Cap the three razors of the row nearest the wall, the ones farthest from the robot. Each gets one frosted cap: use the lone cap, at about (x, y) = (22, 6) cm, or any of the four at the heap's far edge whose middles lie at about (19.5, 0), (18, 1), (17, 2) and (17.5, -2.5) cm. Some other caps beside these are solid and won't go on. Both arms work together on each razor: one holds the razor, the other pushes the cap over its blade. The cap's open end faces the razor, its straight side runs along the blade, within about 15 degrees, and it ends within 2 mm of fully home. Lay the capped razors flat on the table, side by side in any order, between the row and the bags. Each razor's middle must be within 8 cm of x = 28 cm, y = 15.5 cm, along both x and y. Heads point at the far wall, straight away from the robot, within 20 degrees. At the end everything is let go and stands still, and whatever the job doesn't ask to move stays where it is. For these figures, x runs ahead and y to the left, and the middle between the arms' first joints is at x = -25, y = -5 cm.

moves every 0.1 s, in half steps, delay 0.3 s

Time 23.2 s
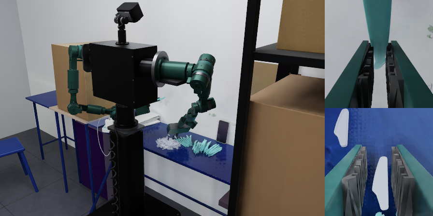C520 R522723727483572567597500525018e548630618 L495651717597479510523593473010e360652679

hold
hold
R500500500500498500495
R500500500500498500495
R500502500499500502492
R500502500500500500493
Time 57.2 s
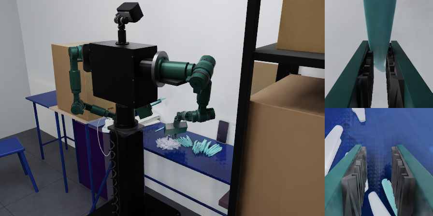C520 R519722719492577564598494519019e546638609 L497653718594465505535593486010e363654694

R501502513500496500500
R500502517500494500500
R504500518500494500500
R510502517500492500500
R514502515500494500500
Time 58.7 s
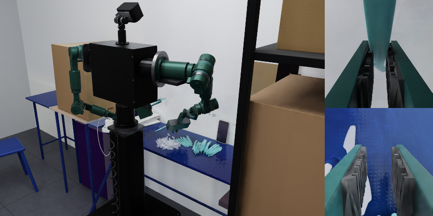C520 R521716727482573566596498529019e551631617 L497653718594465505535593486010e363654694

R498498503
hold
hold
hold
hold
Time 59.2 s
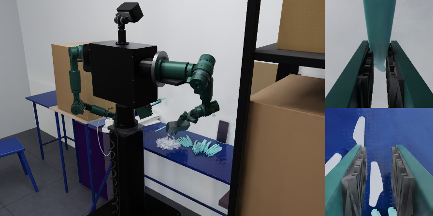C520 R520719726480572566596499529019e552633614 L497653718594465505535593486010e363654694

R498506499
R497510500500502500500
R497510500
R497508500
R500508500
R499506502
R500506500
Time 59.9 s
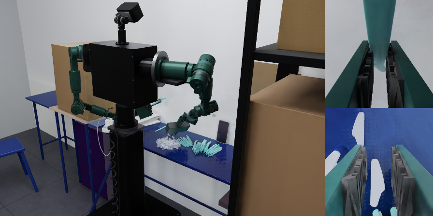C520 R520721725481572566596500528019e551633615 L497653718594465505535593486010e363654694

R500506500
R501508496
R499506494
R501506496
R501504496
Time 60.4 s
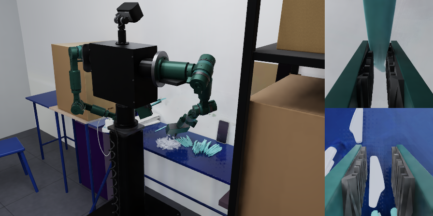C520 R520722725481572566596500528019e549632616 L497653718594465505535593486010e363654694

R501504496
R501504498
hold
R500500500
R500500500
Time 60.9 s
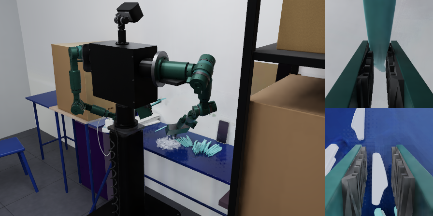C520 R519723725481572567596500528019e549633615 L497653718594465505535593486010e363654694

hold
hold
hold
hold
R498502499
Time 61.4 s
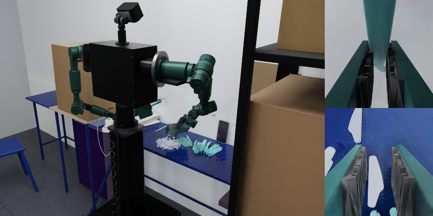C520 R520722725481572567596500528019e549633615 L497653718594465505535593486010e363654694

R500502497
R500502497
R497502498
R500504497
hold
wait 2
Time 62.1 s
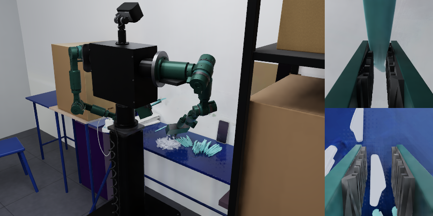C520 R520723725481572567596500528019e549633615 L497653718594465505535593486010e363654694

hold
R500500500502500501495
R500500500502500501495
R498500499500502500492
R500500500500500500493
R500500500501498498494
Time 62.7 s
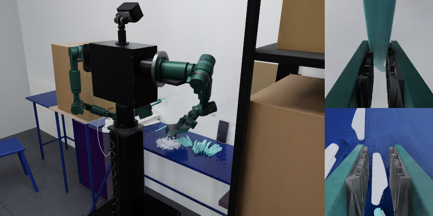C520 R519723725480572567596500528015e549633615 L497653718594465505535593486010e363654694

R500500500500502500495
R500500500500500500495
R500498500500500500505
hold
hold
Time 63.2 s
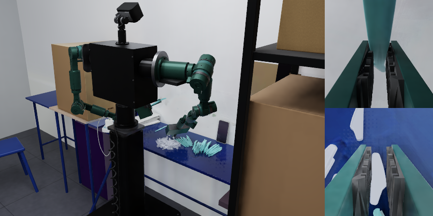C520 R519723725481571568596500527012e549633615 L497653718594465505535593486010e363654694

hold
hold
R499492502
R496482505
R519464494
R541448480500498500500
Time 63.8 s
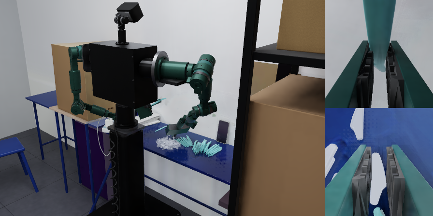C520 R519723725481571567596500527012e550634614 L497653718594465505535593486010e363654694

R544432480505512516500
R535418486509530536500
R524422495508536543500
R514424505510538547500
R507424510512538548500
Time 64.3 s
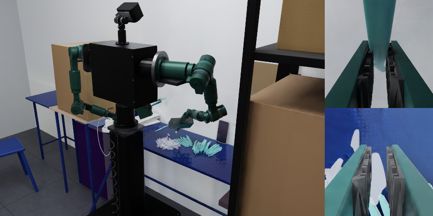C520 R525708723478567571597510520012e561639604 L497653718594465505535593486010e363654694

R506426512511538550500
R505426511511538550500 L506504495500498500491
R505424511511538550500e412522471 L513508489
R506424512511540550500e400514477 L524512478501498498491
R505426514510540551500 L533516467
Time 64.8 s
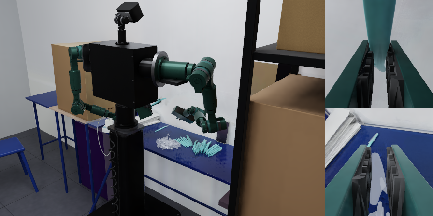C520 R529686725480549585584553490012e555647591 L497654718594466506535593486010e364654694

R503426512511538550500 L542516469502500497491
R506426512512540548500 L545520476
R499444519511534543500 L536510504
R491460526509528536500e430470521 L528500530
R483478510504514518500e464484506 L517498527
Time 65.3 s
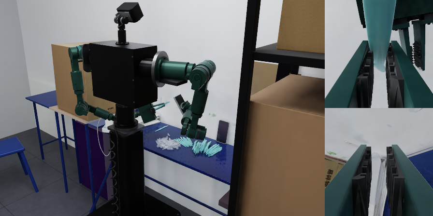C520 R530665729494533594543586473012e530649587 L505659712594465506535593488010e372655690

R474494488 L510500517
R485502489 L504500508
R497500498
hold
hold
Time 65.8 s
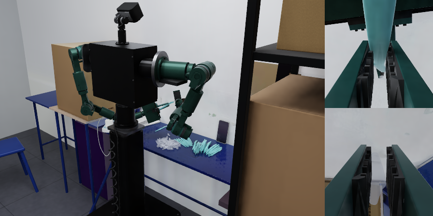C520 R527658730504527596520594472012e514644588 L511659715593464506536592488010e379655693

hold
hold
L500502503
L498502506
L498502506
L498502506
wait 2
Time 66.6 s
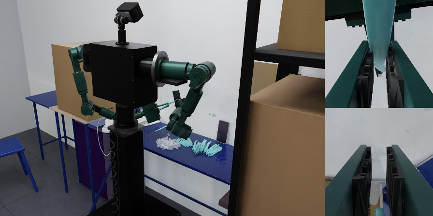C520 R527658730503527596520594472012e514644588 L510660716593464506536592487010e379655693

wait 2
L502502501
L504502505
L504500508
L504500508
L504500505
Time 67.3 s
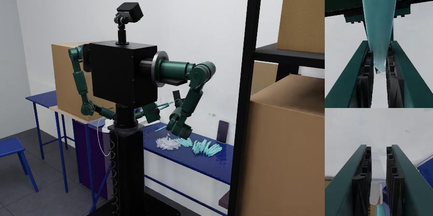C520 R527658730503527596520594472012e514644588 L510660717593464506536592487010e379655694

L502500504
hold
hold
hold
hold
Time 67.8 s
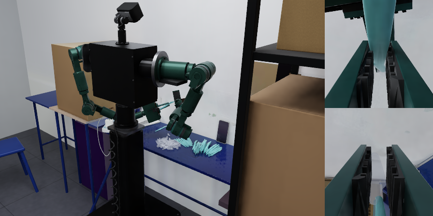C520 R527658730504527596520594473012e513644587 L511660718593464506536592487010e380655695

R494500495
R487498491
R483498485
R482498484
R482498484e506508482
R482500484e508510481
R482500484
R482498484
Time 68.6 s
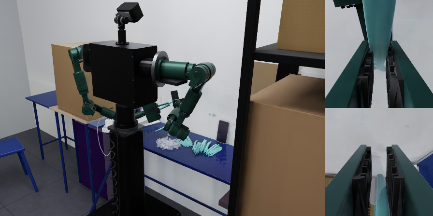C520 R523658727504527596520594473012e510644585 L511660718593464506536592488010e380655695

R487498488
R490500490e510506490
R494498495e514508495
R496500499 L500504503
R494500501 L500502503
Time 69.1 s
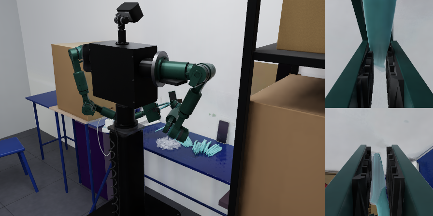C520 R520657724505527596520594473012e510645581 L511659718593463505537592488010e380655695

R496498499
L500502503
R496500499 L500502503
R496500499 L500502503
R496500499 L500504503
R496500502 L500502503
R496500502
R496500499 L500502503
R496500499 L500504503
R496498499 L500502503
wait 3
L500504503
R497500500499500502516 L500504503
R496500499499500502516
R497500500500500500508
hold
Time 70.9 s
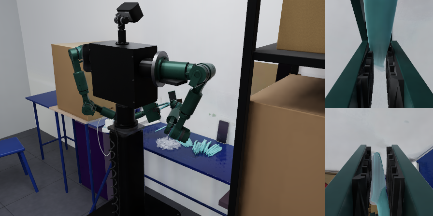C520 R520657723505527596521594472015e511646580 L511659718593464505537592488010e380655695

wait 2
R507498483
R515496466
R530518452492492487500
R541538443487482473500e606542458
R541560470483474458500e641538489 L502506504506498505491
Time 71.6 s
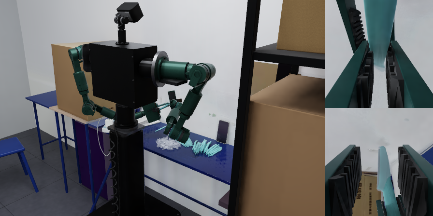C520 R520656721504527596520594473027e513646579 L511660719593464506536592487010e380655695

R541576498479468448500 L501514508512496511491
R544582507479468448500 L499532522524494522491
R543580512480468449500 L498546533532490531491
R545580513479468450500 L496558544539488538491
R545580513479468450500 L495564548546488543491
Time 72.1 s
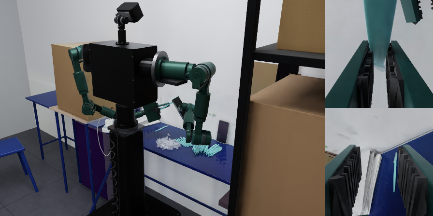C520 R530671713496542591556577468027e539653576 L512662720595470505531595495010e379655696

R545580513479466450500 L493566554546488546491
R545582513478466452500 L494566553546488546491
R545584516478466452500e539458565 L495566555546488546491
R546586518477464454500e522456572 L495564555545488547491
R536580519482472467500 L493562557544490549491
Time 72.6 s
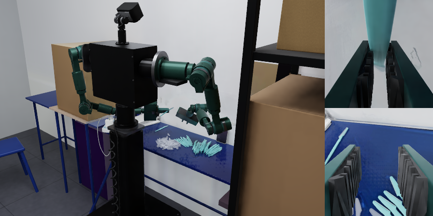C520 R541694716493562578592534481027e564646589 L511679733599505511491593536010e373655699

R522572521488482479500 L493558557541490549491
R510548517494492488500 L492558559540490551491
R499526512 L495558558537492551491
R498510506 L493562557535492555491e559492548
L490566555531492557491e573486545
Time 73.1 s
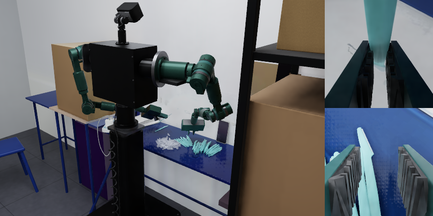C520 R551717720498577564600501502027e568636605 L508697749585542531449556565010e379655700

L495568541525496548491
L500568527519498538491
L503550510509500519491
L503532500
L501520498
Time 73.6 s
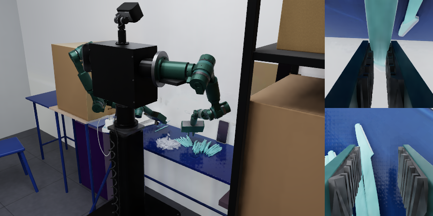C520 R550719721499577564600500502027e566635608 L506716763556565551430505571010e395652708

L500510500
hold
hold
hold
hold
